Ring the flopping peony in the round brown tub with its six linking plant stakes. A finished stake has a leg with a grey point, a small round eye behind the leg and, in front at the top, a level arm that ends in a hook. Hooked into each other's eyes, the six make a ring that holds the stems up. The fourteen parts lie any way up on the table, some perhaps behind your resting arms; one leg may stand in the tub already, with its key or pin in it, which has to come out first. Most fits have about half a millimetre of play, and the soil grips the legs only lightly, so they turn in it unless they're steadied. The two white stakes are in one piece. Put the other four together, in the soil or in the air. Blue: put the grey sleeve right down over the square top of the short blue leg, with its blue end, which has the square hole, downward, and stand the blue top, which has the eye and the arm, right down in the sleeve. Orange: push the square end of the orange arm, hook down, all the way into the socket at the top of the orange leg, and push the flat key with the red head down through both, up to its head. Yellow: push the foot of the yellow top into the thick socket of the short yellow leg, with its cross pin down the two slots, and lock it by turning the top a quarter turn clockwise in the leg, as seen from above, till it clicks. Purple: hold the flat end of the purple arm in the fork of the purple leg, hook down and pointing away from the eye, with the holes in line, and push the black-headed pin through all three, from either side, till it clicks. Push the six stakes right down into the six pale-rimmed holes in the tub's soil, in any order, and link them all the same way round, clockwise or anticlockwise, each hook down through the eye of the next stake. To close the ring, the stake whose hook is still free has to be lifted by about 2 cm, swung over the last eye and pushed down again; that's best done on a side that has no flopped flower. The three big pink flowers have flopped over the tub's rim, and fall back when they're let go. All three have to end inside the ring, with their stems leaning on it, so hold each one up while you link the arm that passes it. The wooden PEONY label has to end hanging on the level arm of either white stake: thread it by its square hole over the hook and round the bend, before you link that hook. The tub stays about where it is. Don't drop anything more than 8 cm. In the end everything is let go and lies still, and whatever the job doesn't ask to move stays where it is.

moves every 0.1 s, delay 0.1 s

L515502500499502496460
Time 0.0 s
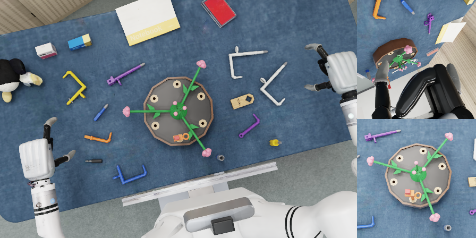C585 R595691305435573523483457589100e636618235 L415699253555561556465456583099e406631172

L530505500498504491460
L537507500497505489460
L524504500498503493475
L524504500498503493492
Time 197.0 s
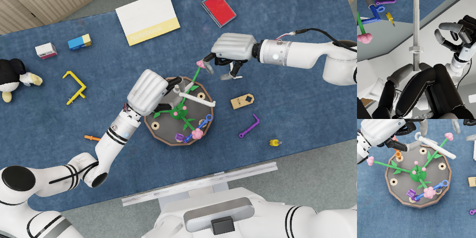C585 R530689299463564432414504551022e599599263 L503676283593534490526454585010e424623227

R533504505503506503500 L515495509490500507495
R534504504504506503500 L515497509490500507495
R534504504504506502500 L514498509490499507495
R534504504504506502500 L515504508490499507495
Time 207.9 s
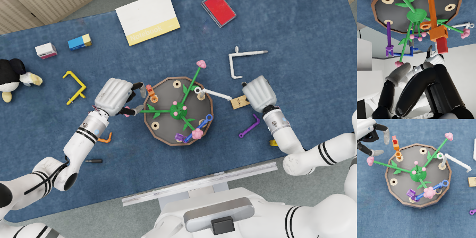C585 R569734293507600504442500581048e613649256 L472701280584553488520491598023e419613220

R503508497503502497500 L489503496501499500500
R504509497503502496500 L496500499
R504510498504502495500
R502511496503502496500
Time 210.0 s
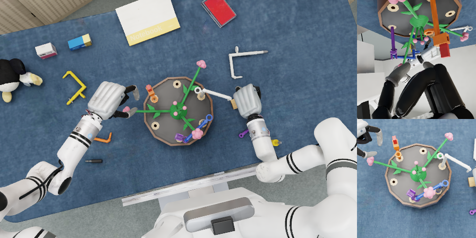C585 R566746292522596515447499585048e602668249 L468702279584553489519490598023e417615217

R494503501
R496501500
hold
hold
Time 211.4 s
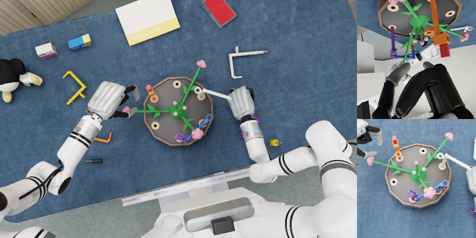C585 R562749291522596515447499585048e598672248 L468702279584553489519490598023e417615217

R498503498
R500502499
hold
hold
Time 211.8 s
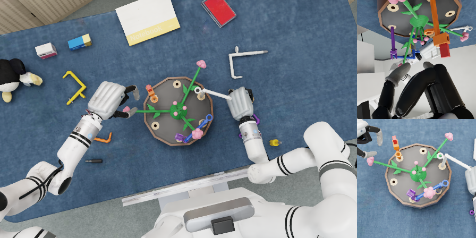C585 R561750290522596515447499585049e597672247 L468702279584553489519490598023e417615217

hold
R500503500500500500460
R500505500500500500460
R500503499500499500467
R500502498499499500467
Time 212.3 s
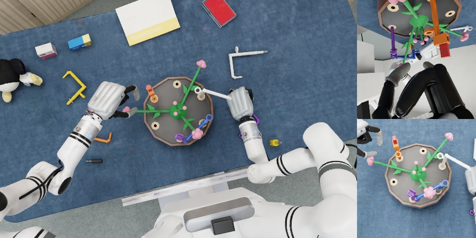C585 R561750291522596516447498585039e597673247 L468702279584553489519490598023e417615217

R500503498499500500467
R500503499
R500503499
R500503498
R500503498
R500503499
R500503499
R500503498
R500491498
R500479498498500501490
R501473502496500507490
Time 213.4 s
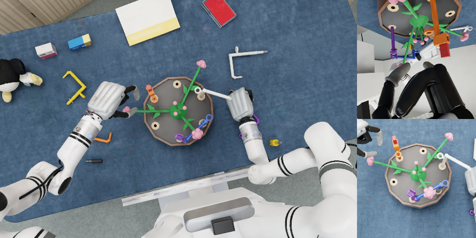C585 R561748290521597514447499585039e599671248 L468702279584553489519490598023e417615217

R502477503494500512490
R502482503493500513490
R501485501492500513490
R502486501492500513490
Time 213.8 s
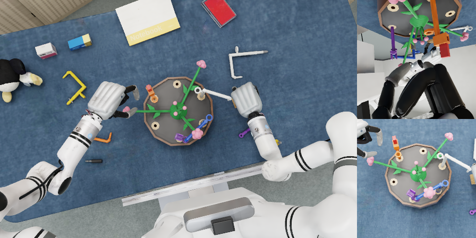C585 R561740290505600505447498585039e607661253 L468702279584553489519490598023e417615217

R502487501492499513490
R502487501492499513490
R502487502492499513490
R502492502495499507490
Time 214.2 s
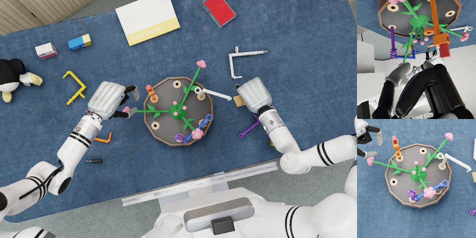C585 R561735290483598492448498585039e616649254 L468702279584553489519490598023e417615217

R502497501
hold
hold
hold
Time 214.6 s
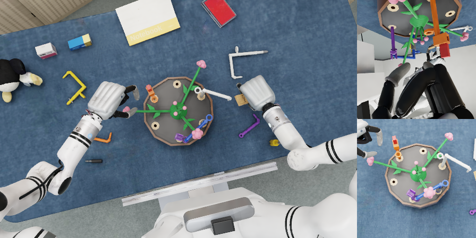C585 R561734290480597489447499585039e619644254 L468702279584553489519490598023e417615217

R502492496502493499490
R503484492504485497490
R506482490505482496490
R506482490505481496490
R506483490505481496490
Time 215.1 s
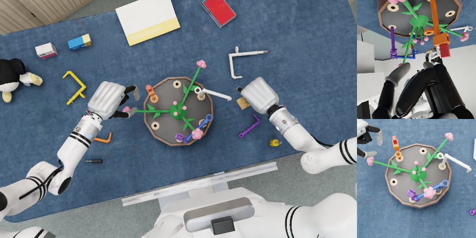C585 R562728287485599491431496572039e622636254 L468702279584553489519490598023e417615217

R505484491505482496490
R503487492505482495490
R503490493504482494490
R501494493504482493490
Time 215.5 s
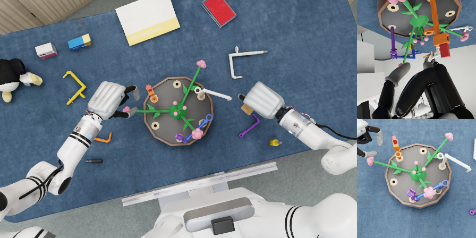C585 R563722283492600495414496552039e623626254 L468702279584553489519490598023e417615217

R501496494505482493490
R499499494504482493490
R498501495505482492490
R495503495504482492490
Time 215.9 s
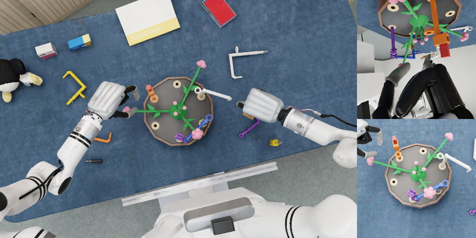C585 R563720281503600500404503528039e621619256 L468702279584553489519490598023e417615217

R493504494504483493490
R489505493503482494490
R485507491502482494490
R481509491502481494490
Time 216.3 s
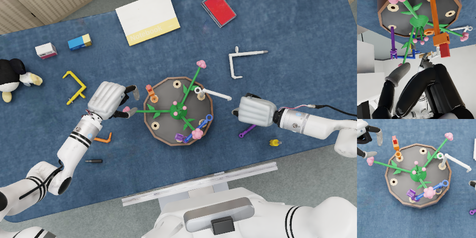C585 R559722278512599507401511504039e616617260 L468702279584553489519490598023e417615217

R479510490501481495490
R478509495502482496490
R480507499502484497490
R486505500501488497490
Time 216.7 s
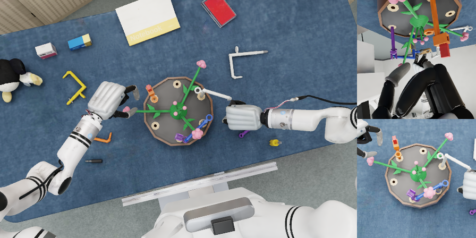C585 R550725276515598513404518479039e607617265 L468702279584553489519490598023e417615217

R490502504501492498490
R492501507501494500490
R493500507501495500490
R494499505500496500490
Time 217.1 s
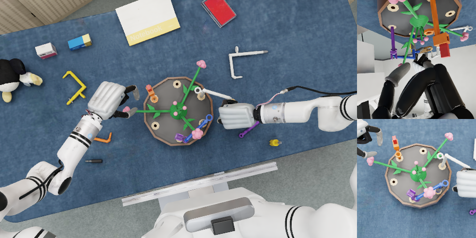C585 R546726278516597516407520469039e602617268 L468702279584553489519490598023e417615217

R494499505500497501490
R495500505501497501490
R494500504501497500490
R495499503500497500490
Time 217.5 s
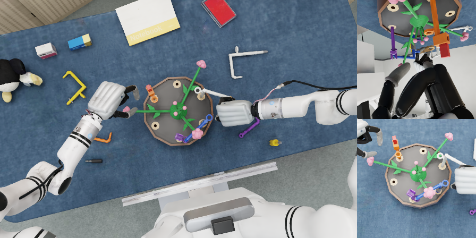C585 R544726280515597517408520465039e599617269 L468702279584553489519490598023e417615217

R497500501
hold
hold
hold
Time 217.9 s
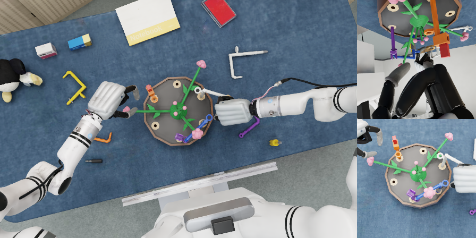C585 R543726281514597517409520463039e598617269 L468702279584553489519490598023e417615217

hold
R500497500
R500494500
R500493501
R500493500
R501492500
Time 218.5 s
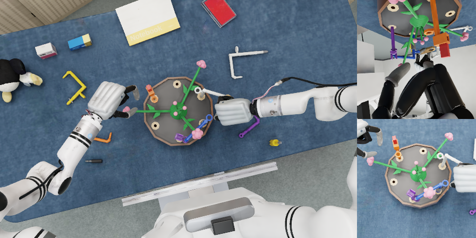C585 R543724281514598517409520463039e598615269 L468702279584553489519490598023e417615217

R501493500
R500494501
R500493500
R500493500
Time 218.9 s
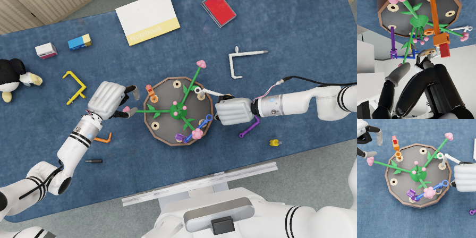C585 R543721281514598517409520463039e598613268 L468702279584553489519490598024e417615217

R500493500500501498490
R500493500
R501494501
R501494501500501496490
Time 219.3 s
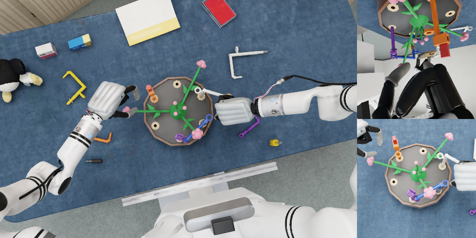C585 R542718280516597517409521463039e597609268 L468702279584553489519490598024e417615217

R500493501499501494490
R499493501499501495490
R501494502498501489490
R500494501496502484490
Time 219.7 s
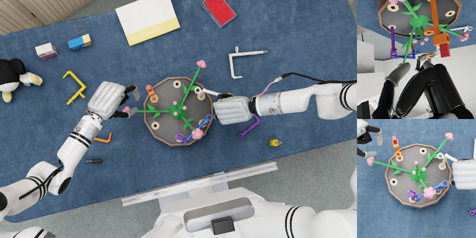C585 R542716280524596514411528464039e593603267 L468702279584553489519490598024e417615217

R498494503499500489490
R499496502499500488490
R500496501497501483490
R494494503497499482490
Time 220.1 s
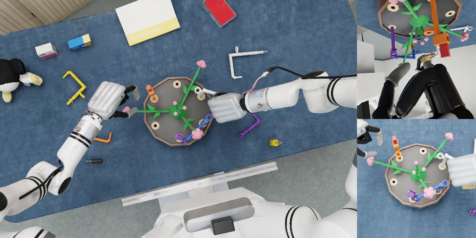C585 R542714280543590508417543465039e580595265 L468702279584553489519490598024e417615217

R496496504497499482490
R496497504497499482490
R495498503497498481490
R494498504497497481490
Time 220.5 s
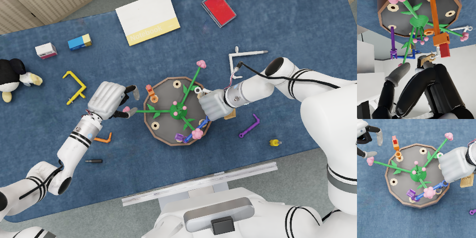C585 R540712281565576501430561463039e558592259 L468702279584553489519490598024e417615217

R494499503496498482490
R494500503497498483490
R494500503497498483490
R495500502498498488490
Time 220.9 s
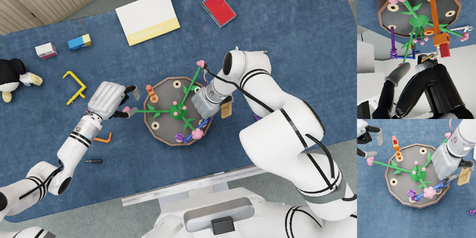C585 R537712282582557496447575460039e539600253 L468702279584553489519490598024e417615217

R496501502498498492490
R495501502498500493490
R495502502499499494490
R496502501499499495490
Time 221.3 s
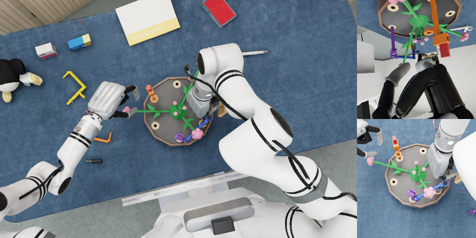C585 R535712283589546496457580457039e533608251 L468702279584553489519490598024e417615217

R495501502499500496490
R495501502
R496502502500499497490
R495501502500500497490
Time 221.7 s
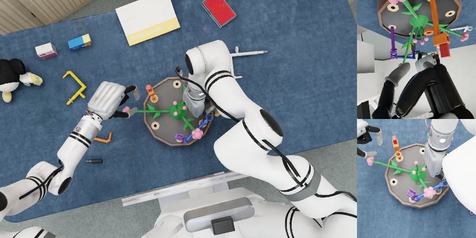C585 R532712283591541496461581457039e531614251 L468702279584553489519490598024e417615217

R495501502500500498490
R499501501
hold
hold
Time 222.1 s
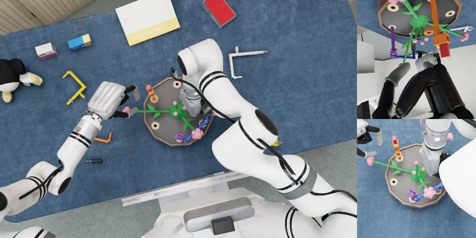C585 R531712284592539496463582457039e531617252 L468702279584553489519490598024e417615217

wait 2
R500500500499500499523 L500500500500500500496
R500500500500500499523
R500501500500500500518
R499500500500500500506
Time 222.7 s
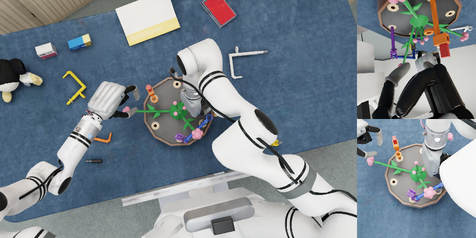C585 R531713284592538496464582456048e531618252 L468702279584553489519490598024e417615217

hold
hold
hold
hold
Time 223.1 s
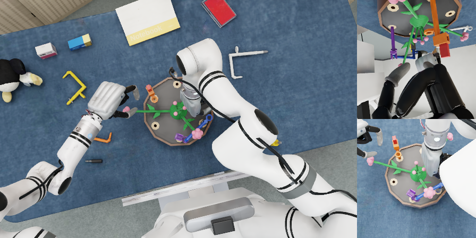C585 R531712284592539496464582457049e531618252 L468702279584553489519490598024e417615217

hold
R494496498
R488492497
R480487496499501503500
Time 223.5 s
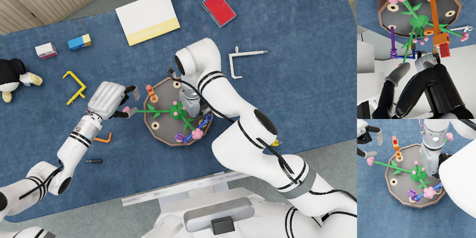C585 R529712283592538495463582457049e531618252 L468702279584553489519490598024e417615217

R476482494498503505500
R487484497496507509500
R501488501494510512500
R511492504493513512500
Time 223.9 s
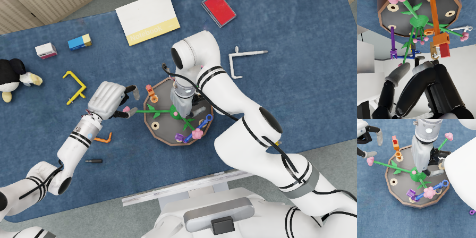C585 R523706281588546487453576455049e533615254 L468702279584553489519490598024e417615217

R511493504492513513500
R513494505493513513500
R514493506494513513500
R515494508496514513500
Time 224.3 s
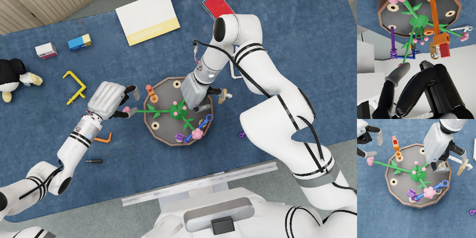C585 R529703283574558467433562458049e545609261 L468702279584553489519490598024e417615218

R517494509498514513500
R516494509500514511500 L514497504501501506500
R514495510501513510500 L528493508502501512500
R510496508501510508500 L529490508501501509500
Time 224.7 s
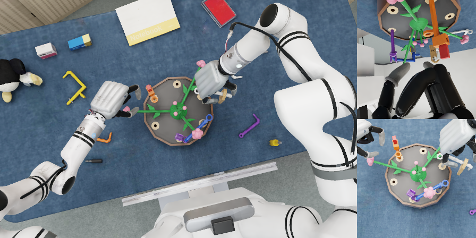C585 R536701286556569454417548470049e557604266 L471702280579560489520490597024e419613219

R512496508501510508500 L527491508500500509500
R513496510501511510500 L530492509501500512500
R513497509501510508500 L530492507500500508500
R512496509502510508500 L529496507500500509500
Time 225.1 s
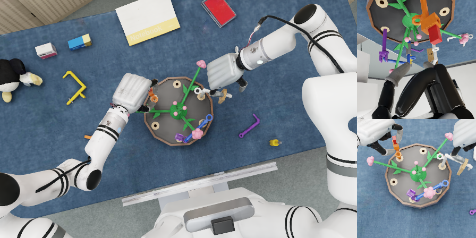C585 R541700290540575448409537483049e567602267 L483698283569572489523492597024e428606227

R512495509502512509500 L532499509501500513500
R513497509501510507500 L530498507501501509500
R513497508501509507500 L528504506501501509500
R514496509502511509500 L530509508502500512500
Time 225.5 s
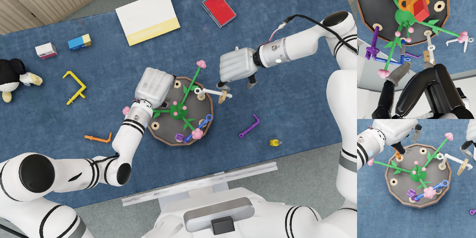C585 R546699293525580445404527497049e577601268 L494698287556582490525494597024e443603235

R514496508502510507500 L530508506501501510500
R516497508502510507500 L527510506501501510500
R518497510504511508500 L528514508501500512500
R519499509503511506500 L528513505501501510500
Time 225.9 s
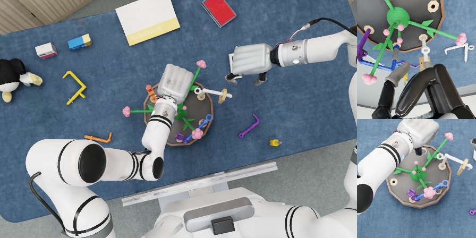C585 R552698296508584446402516511049e586601267 L505702290542591492527497596024e462603241

R520499509504511505500 L527513505501501509500e540510502
R522499509506510504500 L526514506501501510500
R523500508505510503500 L527513504500501509500
R513500505503507502500 L516509501500500505500
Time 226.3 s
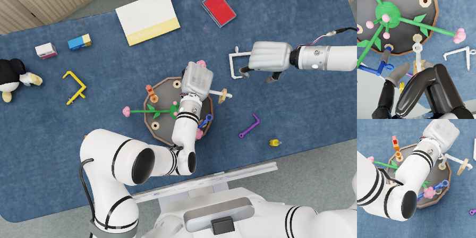C585 R561698300495587452404509526049e595601266 L516707293528596493528499596024e479607242

R511500504502505501500 L506504499
R512500505503505501500
R513500505503505501500
R510500504503504501500
